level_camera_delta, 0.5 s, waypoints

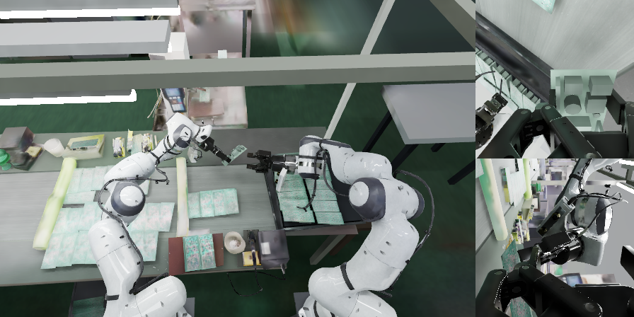R 45 1021 690, -99 0 11, 0 -100 0, 88. L -49 1120 768, 72 67 -20, -33 58 75, 57. Camera 1250, 0 82 57, 100 0 0

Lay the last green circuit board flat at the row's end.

R500500500500500500499 L514449444459463461459
